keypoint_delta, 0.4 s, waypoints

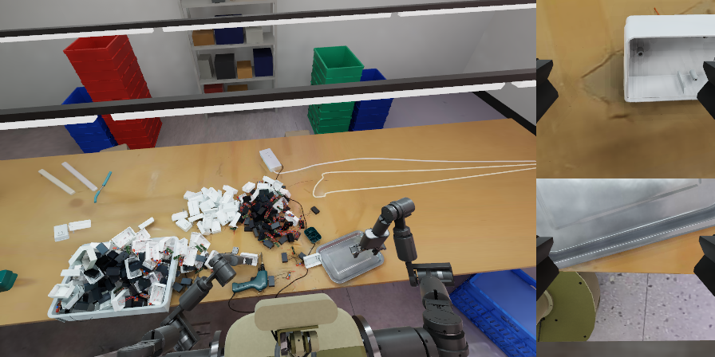R 409 1096 544, -1 100 3, 99 0 13, 78. L -177 1207 586, 15 88 44, 98 -5 -22, 78. Camera 1245, -2 73 69, 100 3 0

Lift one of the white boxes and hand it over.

R502499500 L500500500431504515569496485
